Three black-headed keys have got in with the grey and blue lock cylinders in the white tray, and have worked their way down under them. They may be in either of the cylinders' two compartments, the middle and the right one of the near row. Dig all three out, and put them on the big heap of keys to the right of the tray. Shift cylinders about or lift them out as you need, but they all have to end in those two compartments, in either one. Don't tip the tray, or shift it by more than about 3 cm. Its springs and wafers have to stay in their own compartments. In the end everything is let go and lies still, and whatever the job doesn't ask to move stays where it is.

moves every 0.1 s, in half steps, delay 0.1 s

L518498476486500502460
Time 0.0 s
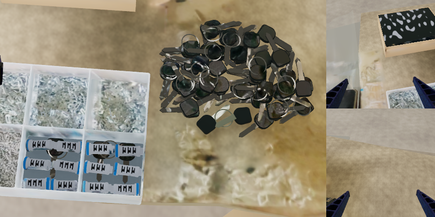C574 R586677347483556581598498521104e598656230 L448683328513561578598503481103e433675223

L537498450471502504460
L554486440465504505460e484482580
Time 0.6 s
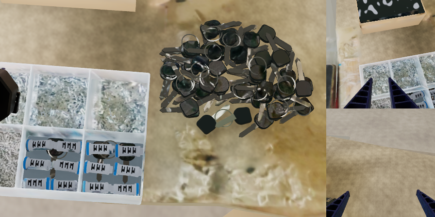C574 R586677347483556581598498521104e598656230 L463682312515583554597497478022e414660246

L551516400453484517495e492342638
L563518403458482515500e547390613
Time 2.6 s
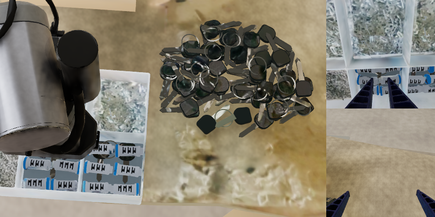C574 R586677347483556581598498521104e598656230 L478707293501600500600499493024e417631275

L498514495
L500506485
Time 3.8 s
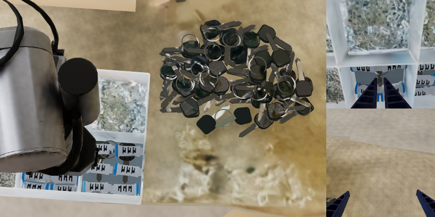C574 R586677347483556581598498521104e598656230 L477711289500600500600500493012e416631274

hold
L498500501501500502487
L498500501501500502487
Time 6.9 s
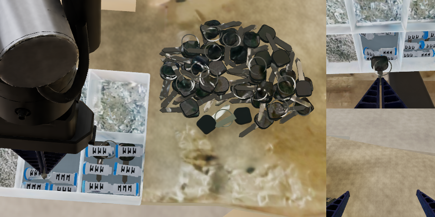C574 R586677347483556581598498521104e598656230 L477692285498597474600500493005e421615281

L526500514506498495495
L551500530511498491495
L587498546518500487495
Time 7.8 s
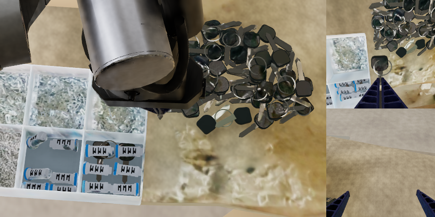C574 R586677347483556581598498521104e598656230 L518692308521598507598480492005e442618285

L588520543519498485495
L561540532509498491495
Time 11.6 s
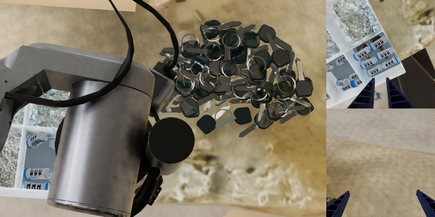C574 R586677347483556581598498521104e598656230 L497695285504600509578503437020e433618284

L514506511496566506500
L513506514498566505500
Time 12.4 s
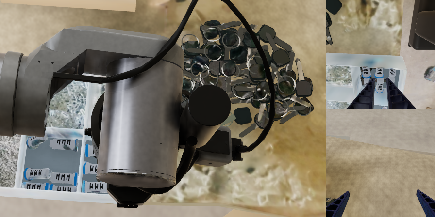C574 R586677347483556581598498521104e598656230 L501703288500600500494500400020e441621284

L500536500500510500500
L498534501
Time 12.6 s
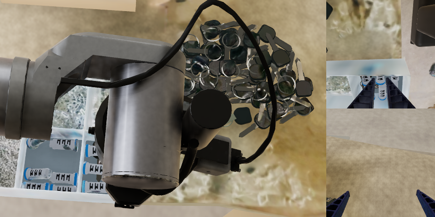C574 R586677347483556581598498521104e598656230 L501707288500600500489500401020e441623284

L498520501
L499508498
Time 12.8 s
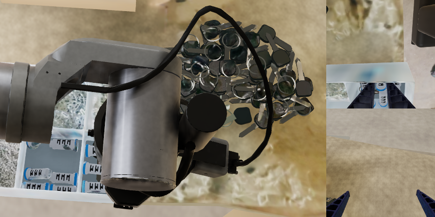C574 R586677347483556581598498521104e598656230 L501709288500600500490500401020e441624284

hold
hold
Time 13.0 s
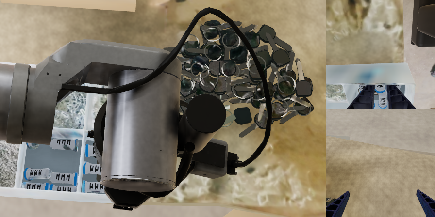C574 R586677347483556581598498521104e598656230 L501709288500600500490500401020e441624284

L500500500500500500480
L500500500500500500480
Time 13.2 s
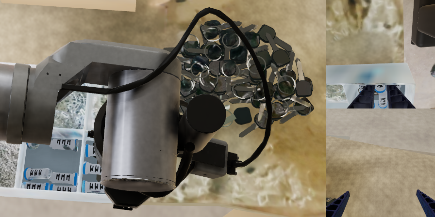C574 R586677347483556581598498521104e598656230 L501709288500600500490500401015e441624284

L500500500500500500486
L500500500500500500486
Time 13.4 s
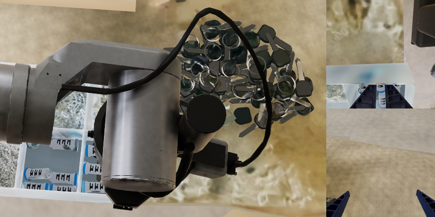C574 R586677347483556581598498521104e598656230 L501709288500600500490500401014e441624284

L500500500500500500486
L498474501
L498448501
L498430505
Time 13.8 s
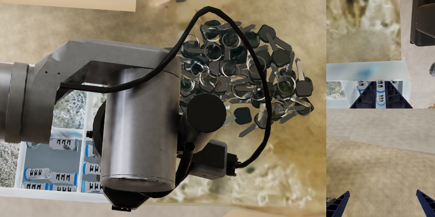C574 R586677347483556581598498521104e598656230 L500705288500600500490500401014e440621284

L495428504502498499490
L465450509
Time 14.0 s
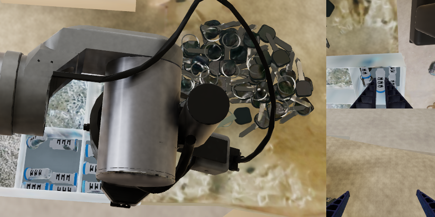C574 R586677347483556581598498521104e598656230 L500698288500600500491500400014e438618284

L436470514500498500490
L414490515
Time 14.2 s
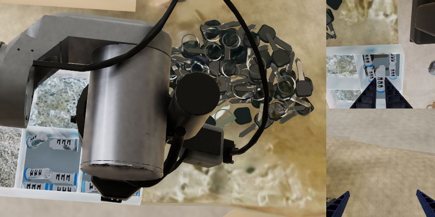C574 R586677347483556581598498521104e598656230 L493695289500600500491500400014e433615284

L412496514500496500490
L430514510
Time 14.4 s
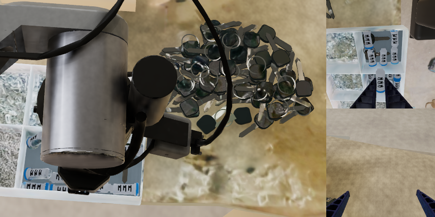C574 R586677347483556581598498521104e598656230 L484695291500600500493500400014e425614282

L451530507
L474546501e479532488
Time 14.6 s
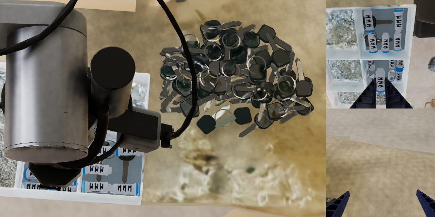C574 R586677347483556581598498521104e598656230 L479697292500600500493500400014e420616281

L490552498e494540492
L501554497
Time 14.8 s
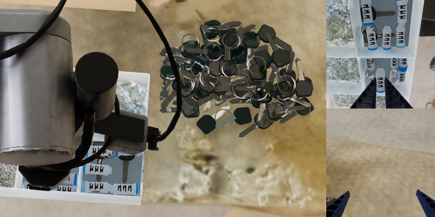C574 R586677347483556581598498521104e598656230 L478703292500600500493500400014e419619280

L500554500
L497532499500498500514
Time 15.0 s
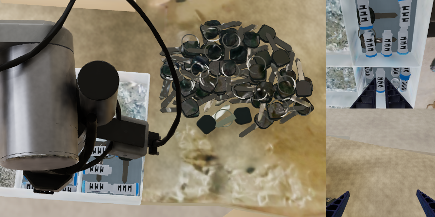C574 R586677347483556581598498521104e598656230 L478708292500600500493500400014e419622279

L497510499500498500507
hold
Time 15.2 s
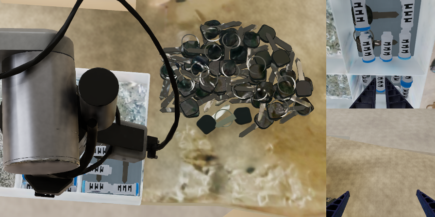C574 R586677347483556581598498521104e598656230 L478710292500600500493500400019e420623279

hold
hold
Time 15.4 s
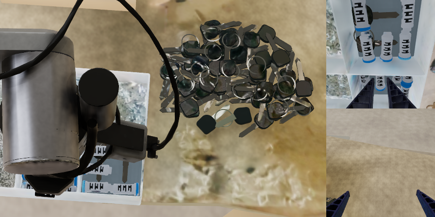C574 R586677347483556581598498521104e598656230 L478710292500600500493500400021e420623279

hold
L503472501
L504446500500502500500
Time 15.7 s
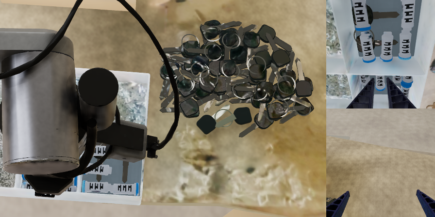C574 R586677347483556581598498521104e598656230 L478709292500600500494500400021e420622279

L520430500
L531432495502504499500
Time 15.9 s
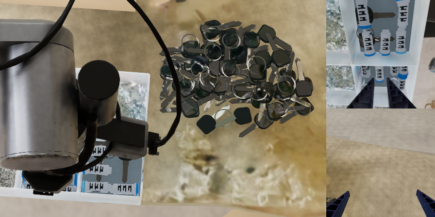C574 R586677347483556581598498521104e598656230 L479701291500600500494500400021e420619280

L559462489502508499500
L578492482500510500500
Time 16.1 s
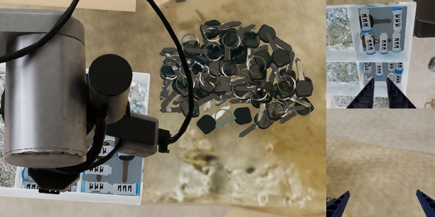C574 R586677347483556581598498521104e598656230 L484697290500600500491500400021e425618282

L553526487
L523546496
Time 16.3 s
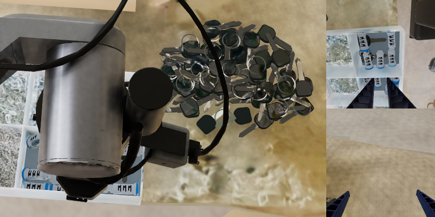C574 R586677347483556581598498521104e598656230 L491698289501600500488500401021e430619283

L503548497
L500538496
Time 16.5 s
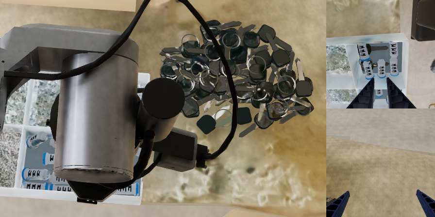C574 R586677347483556581598498521104e598656230 L492703289500600500489500401021e431622283

L499534498
L501532497
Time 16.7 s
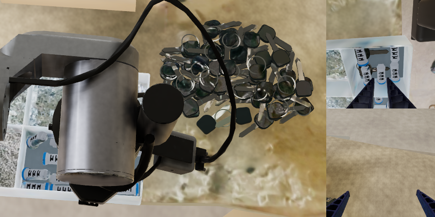C574 R586677347483556581598498521104e598656230 L491707289500600500489500401021e432623282

L499520498
L499506498e498512496
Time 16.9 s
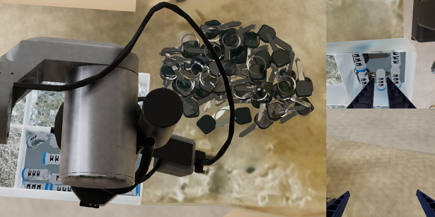C574 R586677347483556581598498521104e598656230 L491709289500600500489500401021e432625282

hold
hold
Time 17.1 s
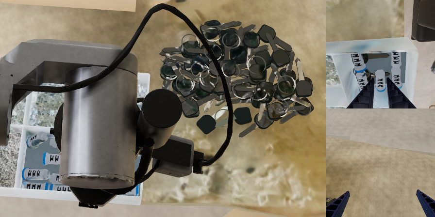C574 R586677347483556581598498521104e598656230 L491709289500600500489500401021e432626282

hold
hold
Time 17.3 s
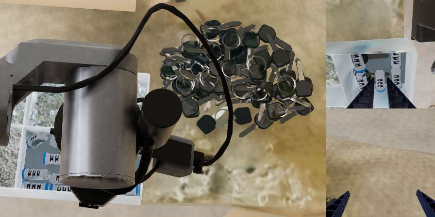C574 R586677347483556581598498521104e598656230 L491709289500600500489500401021e432626282

L502500499500502500479
L500500500500502500479
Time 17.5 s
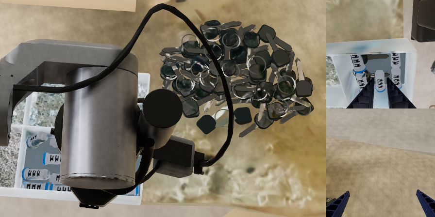C574 R586677347483556581598498521104e598656230 L491709288500600500488500401015e432626282

L500500500500500500486
L500500500500500500486
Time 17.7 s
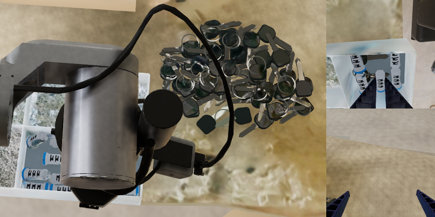C574 R586677347483556581598498521104e598656230 L491709288500600500488500401014e432626282

L500500500500500500486
L503476501
L504454500
L508438503
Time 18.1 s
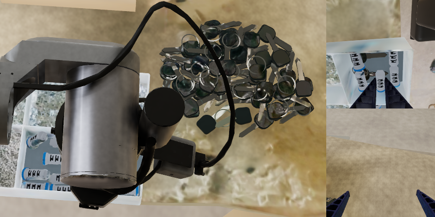C574 R586677347483556581598498521104e598656230 L492705288500600499488499401014e432624282

L507434501502498499490
L479448503502496499490
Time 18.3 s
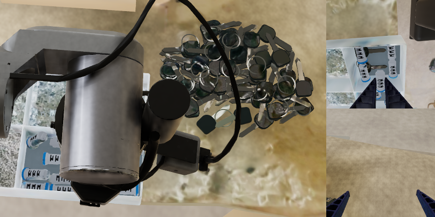C574 R586677347483556581598498521104e598656230 L492699288500600499489499401014e431621283

L450466505502496499490
L435494503500494500490
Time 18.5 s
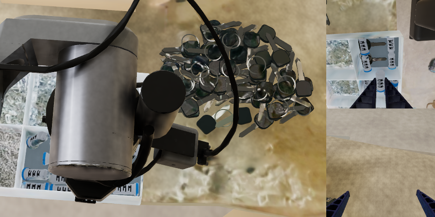C574 R586677347483556581598498521104e598656230 L487695289500600500491500400014e427618282

L438514500
L463536497
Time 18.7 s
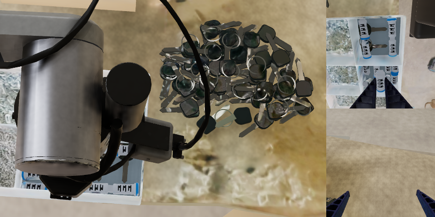C574 R586677347483556581598498521104e598656230 L481696289500600500493500400014e422618281

L485548496
L496552495
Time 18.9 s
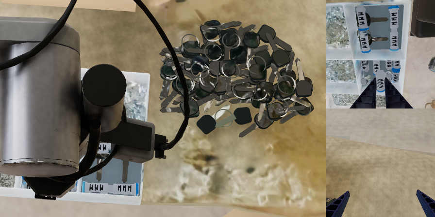C574 R586677347483556581598498521104e598656230 L480700289500600500493501400014e419620280

L497552497
L498532496498498501514
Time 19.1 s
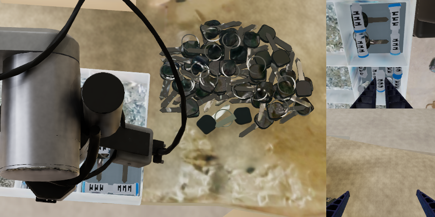C574 R586677347483556581598498521104e598656230 L479704289500600501493501400014e420622279

L498512496498498501507
L500502500500500500505
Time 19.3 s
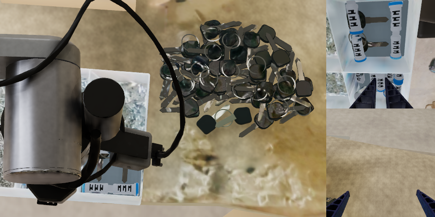C574 R586677347483556581598498521104e598656230 L479707289500600500493500400023e420623279

hold
hold
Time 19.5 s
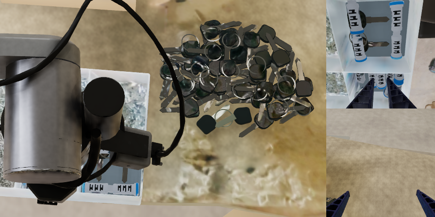C574 R586677347483556581598498521104e598656230 L479707289500600500493500400022e420623279

hold
L504472498503476501500
L507444497504452505500
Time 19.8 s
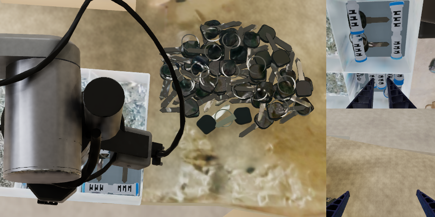C574 R586677347483556581598498521104e598656230 L479705288499600500501500400022e420622279

L522440501509440505490
L530456499509434505490
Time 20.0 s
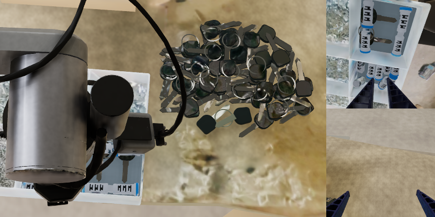C574 R586677347483556581598498521104e598656230 L480700288497600502518502402020e422621280

L533476496507432506494
L533488500507432506500
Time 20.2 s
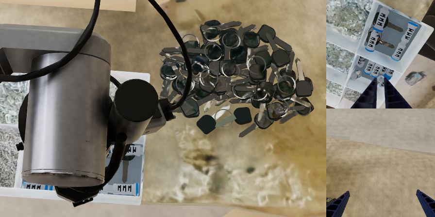C574 R586677347483556581598498521104e598656230 L484696288494600504548506413012e427621282

L534496498507432506500e552486514
L535496499507430506500e552480514
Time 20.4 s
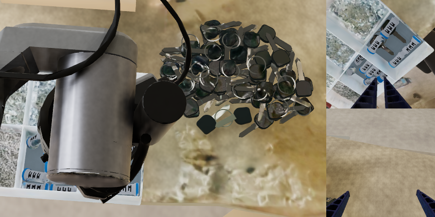C574 R586677347483556581598498521104e598656230 L488696287491600504569509428012e433620283

L530500499508430507500
L526504499508430507500
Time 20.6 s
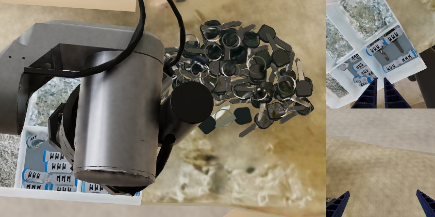C574 R586677347483556581598498521104e598656230 L490696287489599504582512444012e436620284

L517522499508434507500
L511538499505436506500e529502500
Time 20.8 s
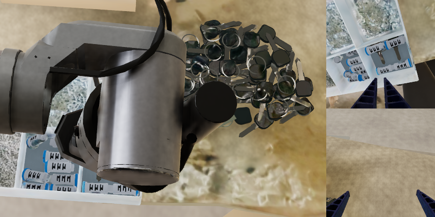C574 R586677347483556581598498521104e598656230 L494698287485599503595516473012e441621284

L499546498502456505500e515498500
L492540506503476503500
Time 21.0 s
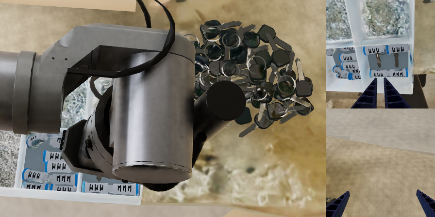C574 R586677347483556581598498521104e598656230 L494702286483599501598517487012e443622284

L493532503503490501500
L493530499
